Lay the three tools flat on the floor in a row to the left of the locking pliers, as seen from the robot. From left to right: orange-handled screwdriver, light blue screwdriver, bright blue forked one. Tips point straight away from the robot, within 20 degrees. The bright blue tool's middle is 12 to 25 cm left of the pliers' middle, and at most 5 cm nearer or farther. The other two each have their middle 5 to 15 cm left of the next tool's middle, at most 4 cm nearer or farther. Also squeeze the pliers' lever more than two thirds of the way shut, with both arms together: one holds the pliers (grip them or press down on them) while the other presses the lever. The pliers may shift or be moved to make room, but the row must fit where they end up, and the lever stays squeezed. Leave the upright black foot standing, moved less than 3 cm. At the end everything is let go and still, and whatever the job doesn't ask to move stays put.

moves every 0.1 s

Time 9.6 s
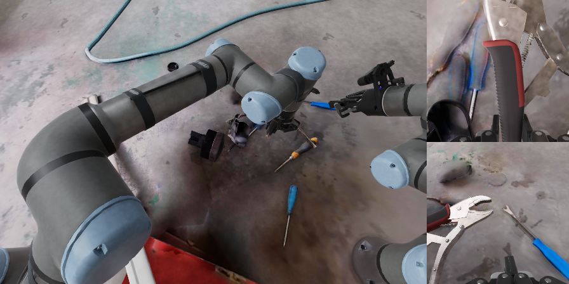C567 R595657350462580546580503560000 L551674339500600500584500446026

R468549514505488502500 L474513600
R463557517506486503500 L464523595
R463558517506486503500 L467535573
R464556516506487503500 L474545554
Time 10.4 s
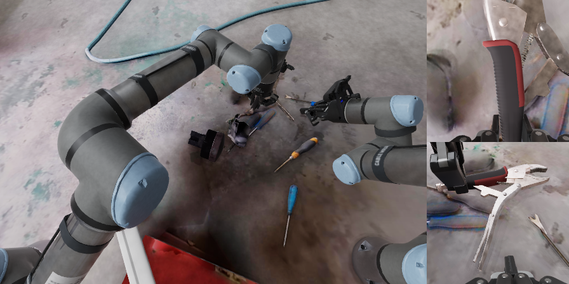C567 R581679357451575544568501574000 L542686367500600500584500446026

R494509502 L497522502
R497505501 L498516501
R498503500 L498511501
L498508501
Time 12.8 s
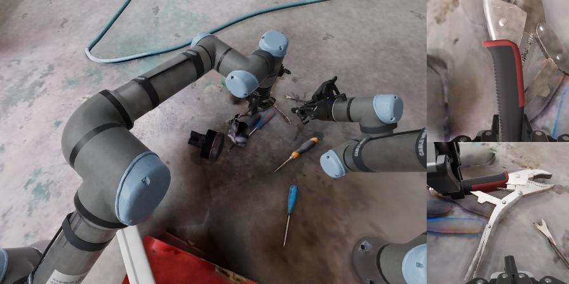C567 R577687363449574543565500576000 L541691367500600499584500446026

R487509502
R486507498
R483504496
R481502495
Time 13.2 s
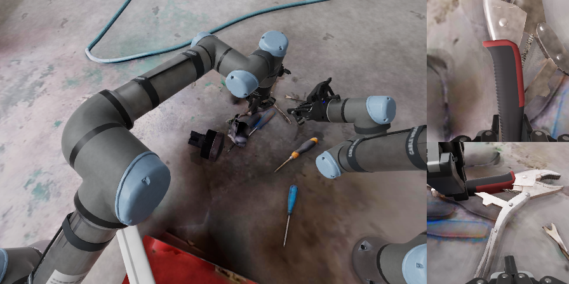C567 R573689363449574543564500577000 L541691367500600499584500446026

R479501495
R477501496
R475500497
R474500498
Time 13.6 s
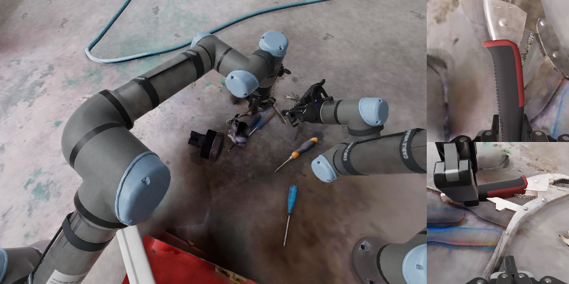C567 R568689361449574543564500577000 L541691367500600499584500446026

R474500500
R475500501
R479500502
R483500502
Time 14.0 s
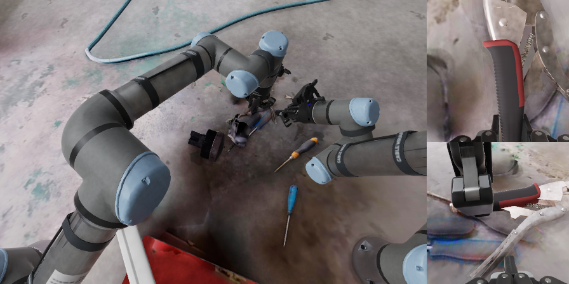C567 R562689361449574543564500577000 L541691367500600499584500446026

R489500502
R494500501
R497500501
hold
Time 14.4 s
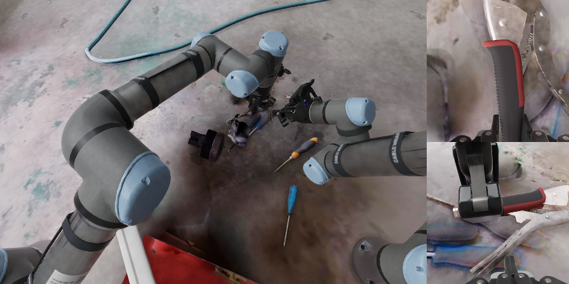C567 R560689361449574543564500577000 L541691367500600499584500446026

hold
hold
hold
R503499501 L500499500500501500516
R507497500 L500499500500501500516
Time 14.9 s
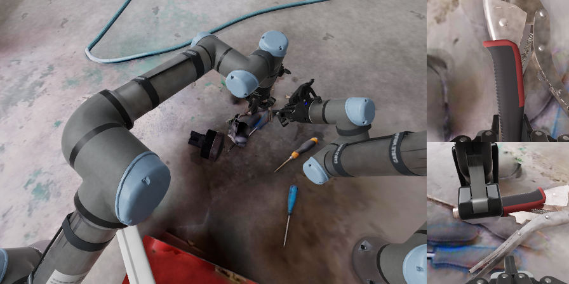C567 R560689362449574543564500577000 L541691367500600499584500446026

R510492497 L500499500500501500516
R512487495 L500499500500500500516
R519478488500498499500 L500491500500500500510
R525470484500498498500 L500484499
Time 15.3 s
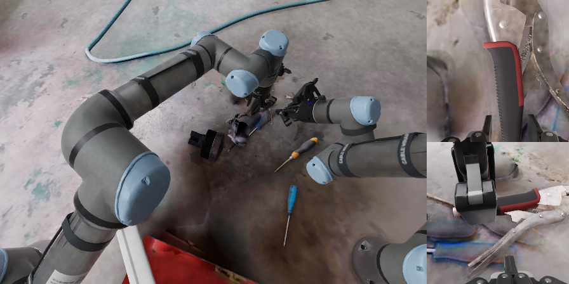C567 R563687361449575543564500577000 L541690368500600500584500445042

R537465484497494490540 L497467499
R548462486494490482540 L495453499
R561467495489484471540 L478440496500497500500
R571471503485479463540 L462431494500495500500
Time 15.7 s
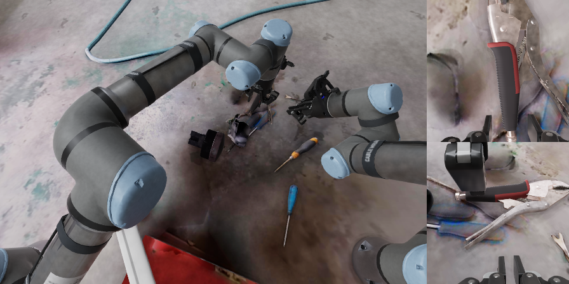C567 R573679358457583535558495581020 L540680367500600500584500446042

R579479512481474458540 L440433492500493500500
R584485519477471456530 L424438489500492501500
R584491523476472460517 L411447487500490501500
R584495526477474465517 L404454486500489500500
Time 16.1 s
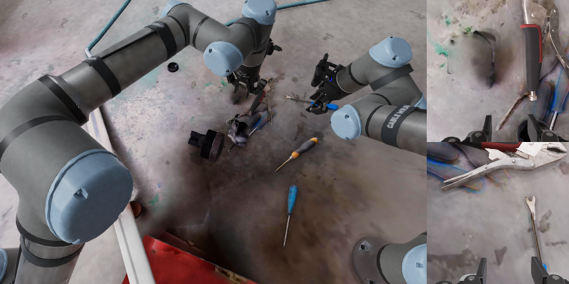C567 R592676363484598514537493593053 L524664365500600500587500451042

R575505525482481476506 L398461485500488500500
R567514524488488485500 L395467485499488500500
R547519518493493492500 L394471484499487500500
R531521512497497496500 L393474484499487500500
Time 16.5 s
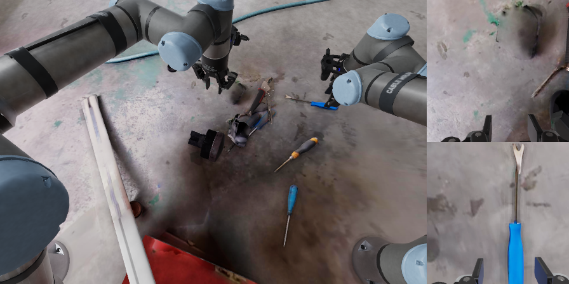C567 R608678368499600501524500597057 L499655362500600500592500460042

R517518507 L393476483499486500500
R509514504 L392478483500486500500
R504509502 L392478483500486500500
R502506501 L392479483500486500500
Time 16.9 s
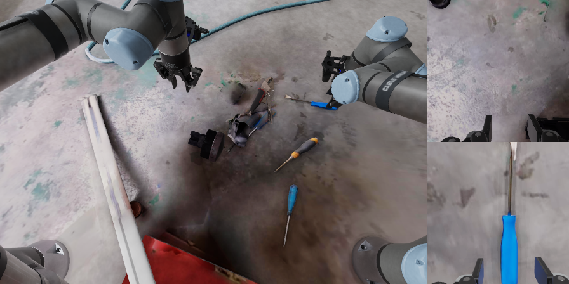C567 R611681370500600500524500597057 L473648359501600500596500471042

R502504500 L392479483500486501540
R501502500 L392479483499486501540
L392479483499486501540
L392479483499486500540
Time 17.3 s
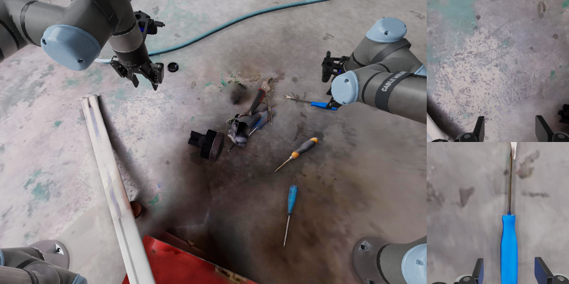C567 R611682370500600500524500597057 L448642355500600500598500482065

L392479483499487500530
L392479483499488500515
L394479482499489500506
L394479482499490500506
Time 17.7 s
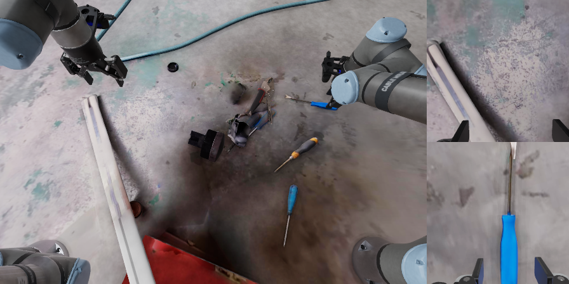C567 R611682370500600500524500597057 L421636352500600500600500492087

L403481484499491500500
L411483485499492500500
L430487488500494500500
L446490490500496500500
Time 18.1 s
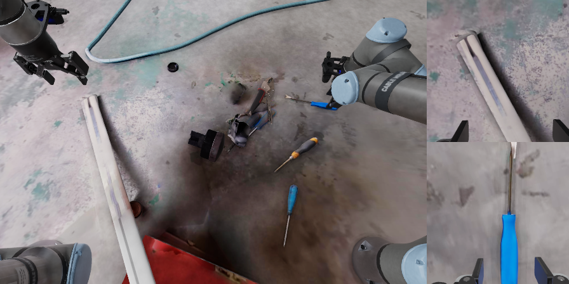C567 R611682370500600500524500597057 L400632349500600500600500499088

L463494493
L476497495
L486499496
L492501497
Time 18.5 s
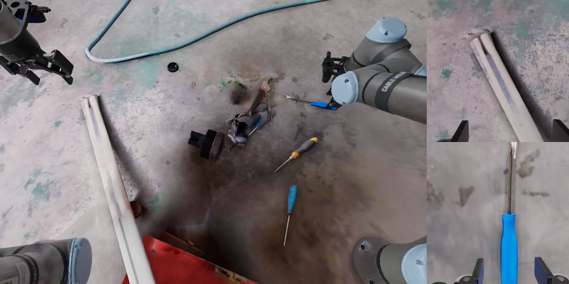C567 R611682370500600500524500597057 L393630348500600501600500500088

L496502498
L497502498
L498502498
L499502498
L499503499
L500503499
L500503499
L500503499
L500503499
L500503499
L499503499
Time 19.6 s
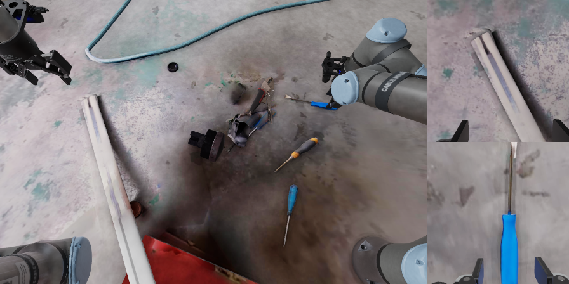C567 R611682370500600500524500597057 L392630347500600501600500500088

L499502499
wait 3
R500503501
R500506501
R500510502500501500500
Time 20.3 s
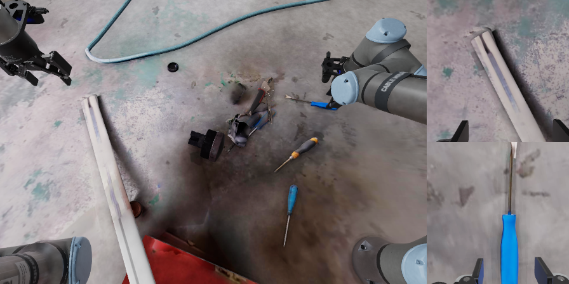C567 R611683370500600500524500597057 L392630347500600500600500501088

R500513503
R501514502
R501515502500502500500
R501514501
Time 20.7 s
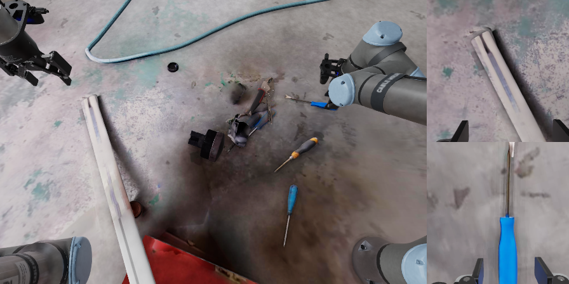C567 R611686371500600500525500597057 L392630347500600500600500501088

R501513500
R501512500
R501511500
R501510500
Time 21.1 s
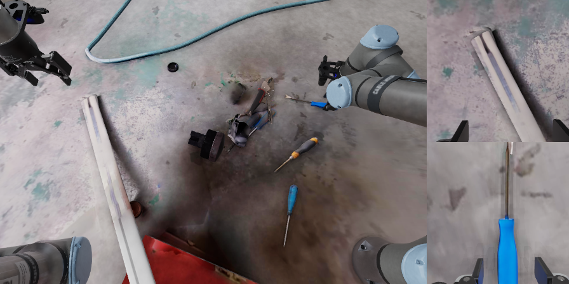C567 R611688371500600500526500597057 L392630347500600500600500501088

R501510499
R501509499
R501509499
R501507499499500500460
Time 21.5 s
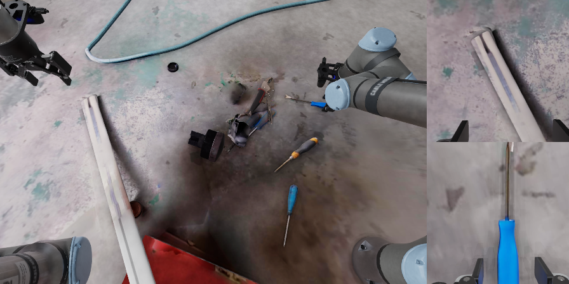C567 R611690371500600500526500597057 L392630347500600500600500501088

R501506499499500500460
R501504499500500500460
R501502500
R500501500500500500460
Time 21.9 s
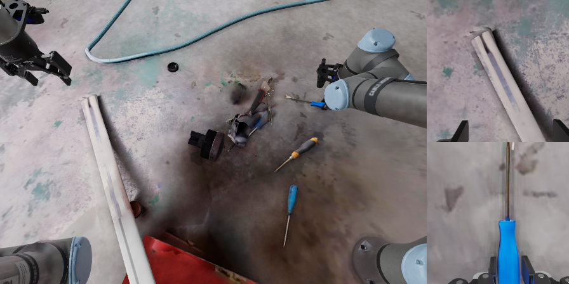C567 R611691371500600500526500597027 L392630347500600500600500500088

R501501500500500500470
R501501500500500500476
R501501500500500500476
R501497499500500500476
R501492499
R501483499
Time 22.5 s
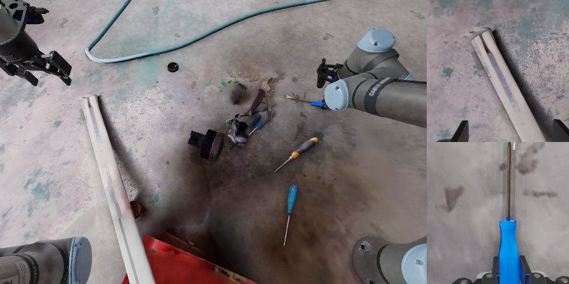C567 R611691370500600500526500597024 L392630347500600500600500500088

R501473500
R500469501
R500469501
R500474500
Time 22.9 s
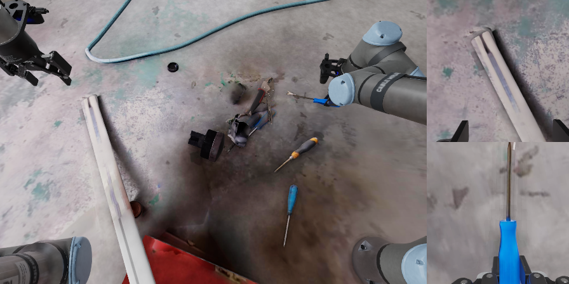C567 R611685370500600500526500597024 L392630347500600500600500500088

R500479500
R500486500
R500491500
R500495500
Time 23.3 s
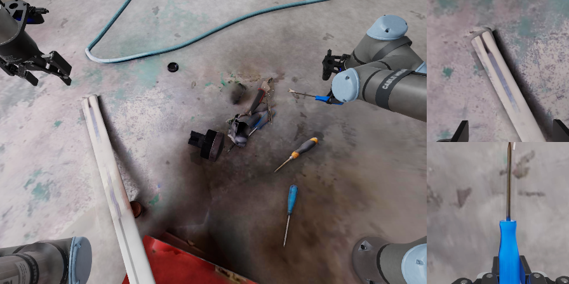C567 R611681370500600500526500597024 L392630347500600500600500500088

R500497500
R500498500
hold
hold
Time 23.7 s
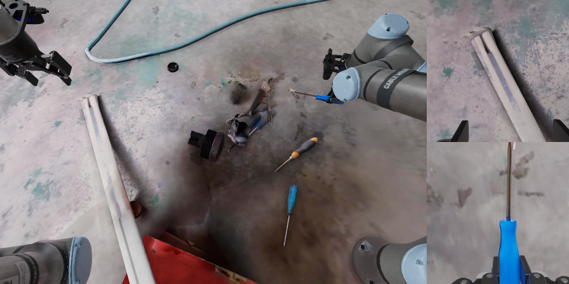C567 R611680370500600500526500597024 L392630347500600500600500500088

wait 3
R493499503500501500490
R486497505500503500490
R470494509500507500490
R456492513499511500490
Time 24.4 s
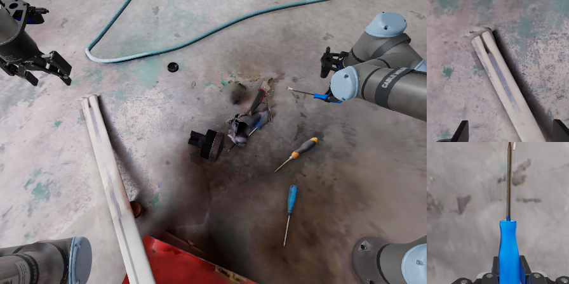C567 R608679372500600500528500596024 L392630347500600500600500500088

R437489518499518500490
R422487522499524500490
R408488525500531500490
R400489528500536500490
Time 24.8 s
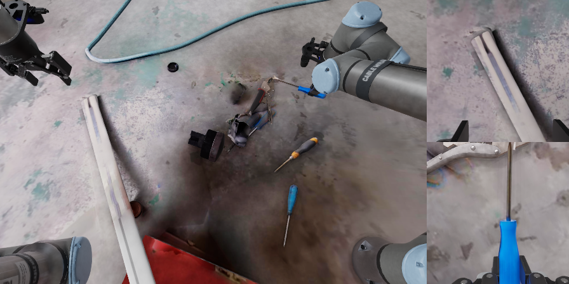C567 R590676377500600500545500589024 L392630347500600500600500500088

R394492528500541500490
R391495528500544500490
R389498521500547500490
R387500513499548500490
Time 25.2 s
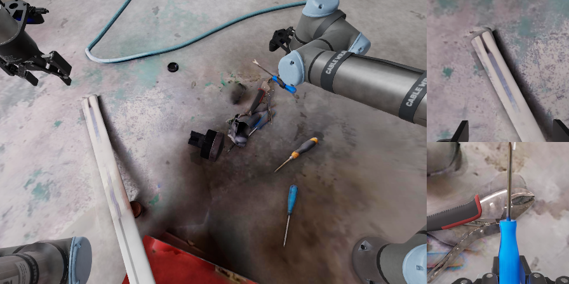C567 R564674384500600500574500567024 L392630347500600500600500500088

R388501498499548500490
R389501484499547500490
R393503468499544500490
R396504456500542500490
